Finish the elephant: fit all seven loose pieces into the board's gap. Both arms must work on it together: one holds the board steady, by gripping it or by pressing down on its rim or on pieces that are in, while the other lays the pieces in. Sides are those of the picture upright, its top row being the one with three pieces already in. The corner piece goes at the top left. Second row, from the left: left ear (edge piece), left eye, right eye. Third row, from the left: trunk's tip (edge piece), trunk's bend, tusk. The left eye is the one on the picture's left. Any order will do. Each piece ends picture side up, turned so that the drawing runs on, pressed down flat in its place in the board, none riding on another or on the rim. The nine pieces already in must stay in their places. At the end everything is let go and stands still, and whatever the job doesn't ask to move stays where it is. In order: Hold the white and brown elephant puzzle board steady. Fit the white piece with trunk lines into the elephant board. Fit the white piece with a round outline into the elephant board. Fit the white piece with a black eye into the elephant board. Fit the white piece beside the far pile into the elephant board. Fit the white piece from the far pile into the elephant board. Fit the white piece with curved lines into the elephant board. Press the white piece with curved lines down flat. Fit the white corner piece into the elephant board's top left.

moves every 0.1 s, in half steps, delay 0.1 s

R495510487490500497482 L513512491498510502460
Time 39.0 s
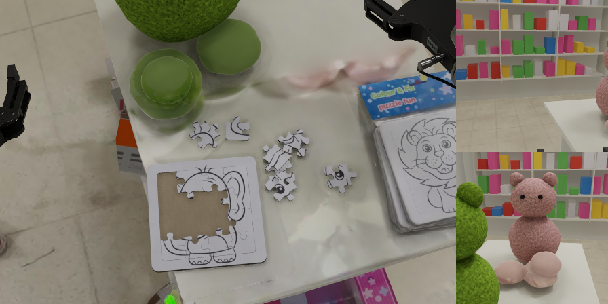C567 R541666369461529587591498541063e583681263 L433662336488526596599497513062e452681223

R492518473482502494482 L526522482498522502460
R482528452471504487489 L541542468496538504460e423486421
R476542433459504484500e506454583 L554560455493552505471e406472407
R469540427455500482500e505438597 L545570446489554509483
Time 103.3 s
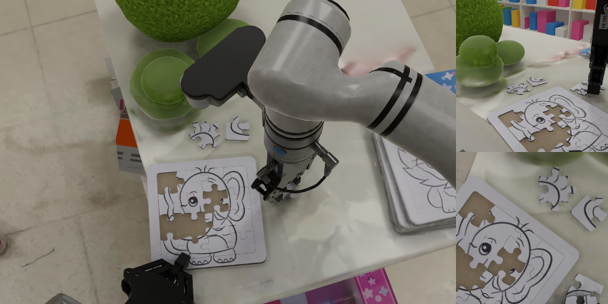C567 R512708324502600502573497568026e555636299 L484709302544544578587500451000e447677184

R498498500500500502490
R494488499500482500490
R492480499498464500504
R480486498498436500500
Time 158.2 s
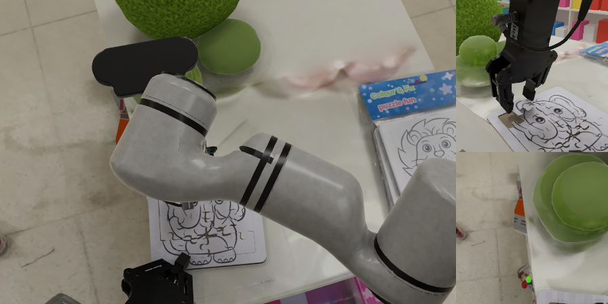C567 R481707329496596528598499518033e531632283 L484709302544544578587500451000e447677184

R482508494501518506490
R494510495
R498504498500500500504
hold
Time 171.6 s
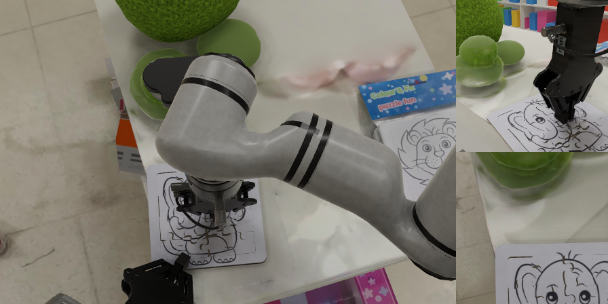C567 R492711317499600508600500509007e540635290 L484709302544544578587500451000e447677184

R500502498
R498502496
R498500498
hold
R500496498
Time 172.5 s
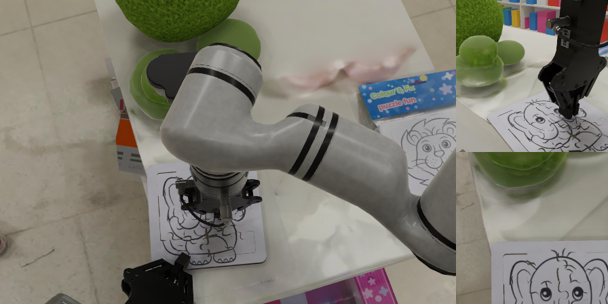C567 R495708318500600505599500510007e541634292 L484709302544544578587500451000e447677184

R556482527492504499500
R531490515
R510496505
hold
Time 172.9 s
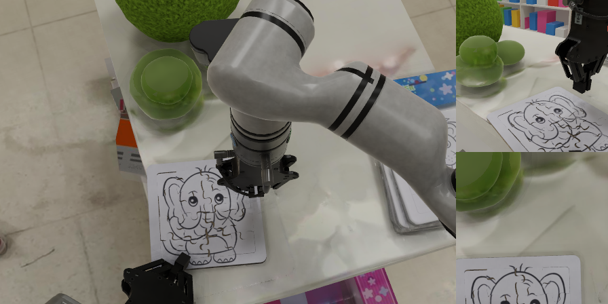C567 R503706322500600501600499509007e547633296 L484709302544544578587500451000e447677184

hold
hold
R506492501500500502539 L500498500
R514488503500500502539 L500496500
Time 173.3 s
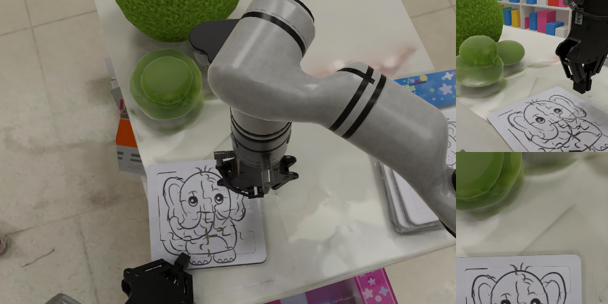C567 R504705322500600501600500509013e548633296 L484709302544544578587500451000e447677184

R528480507500500500526 L500488500
R536474505500500500507 L502482500
R537472508 L491476491502500502540
R539472508 L479470484504500500540
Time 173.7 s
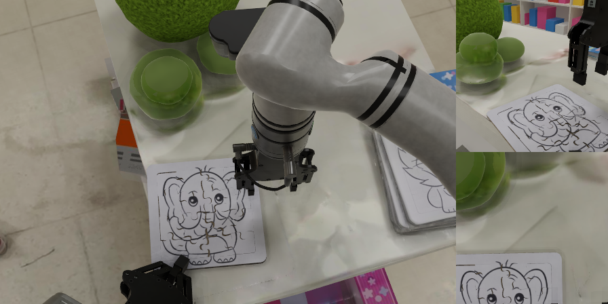C567 R509701322500600501600500510045e553633298 L483709301544546577587499451005e446676183

R539470508 L457464468504500498531
R539470508 L440462454502500498511
R530478507 L449470463
R520486504 L468478475
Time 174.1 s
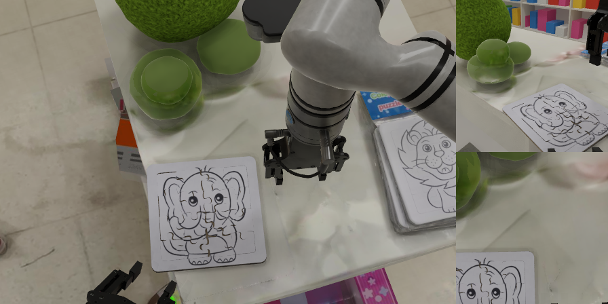C567 R517696323500600501600500510045e559632301 L474703294544546577587499451040e441670177

R508494501e514486505 L489482491
Re510486505 L498488500
R500498504 L504486504
L505486507
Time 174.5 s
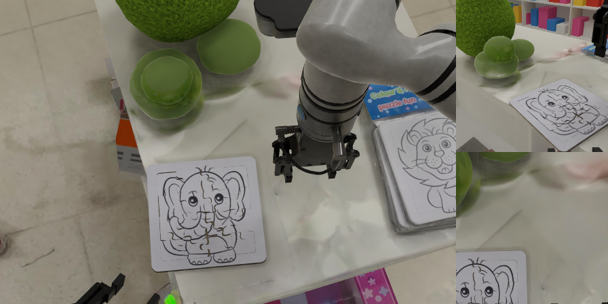C567 R518695323500600500600500509045e562631302 L470703291544547577587499451040e439667174

L505486507
L505486507
L504490504
L502494504
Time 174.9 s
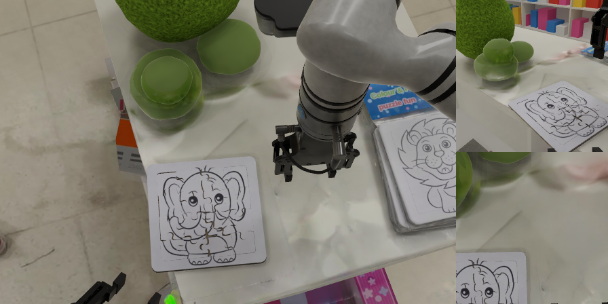C567 R518695324500600501600500509045e562631302 L471702291544546577587499451040e439667174

L500496502
hold
hold
hold
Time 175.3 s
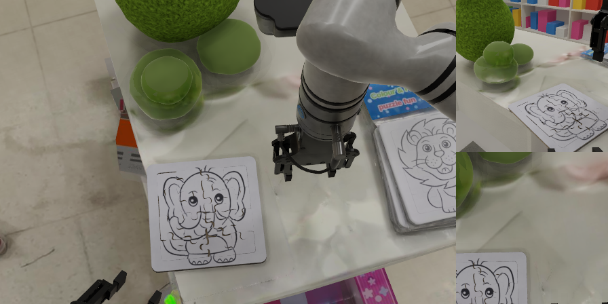C567 R518694324500600501600500509045e562631302 L471701292544545577587499451040e439668174

hold
hold
hold
hold
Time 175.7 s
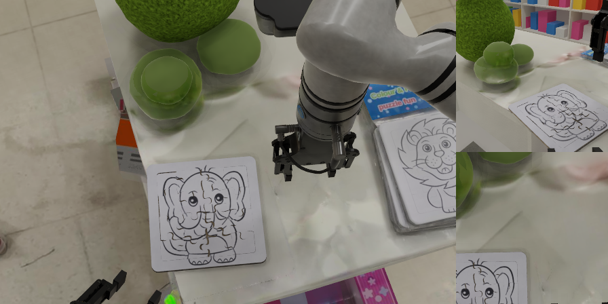C567 R518694324500600501600500509045e562631302 L471701292544545577587500451040e439668174

hold
hold
hold
hold
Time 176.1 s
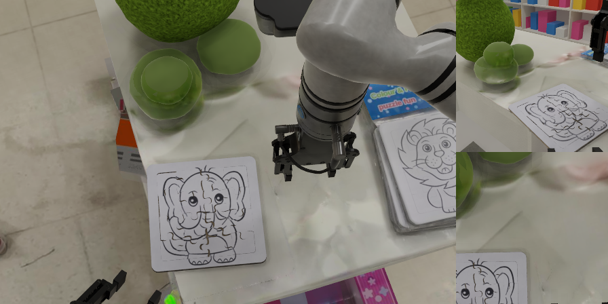C567 R518694324500600501600500509045e562631302 L471701292544545577587500451040e439668174

hold
hold
hold
hold
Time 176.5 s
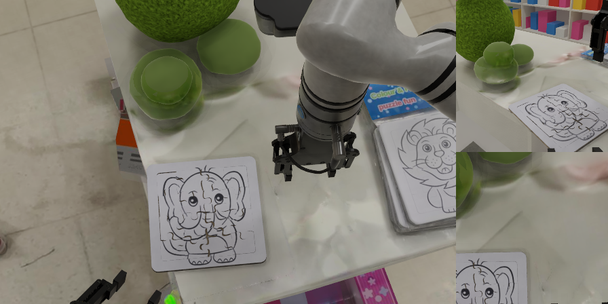C567 R518694324500600501600500509045e562631302 L471701292544545577587500451040e439668174

done
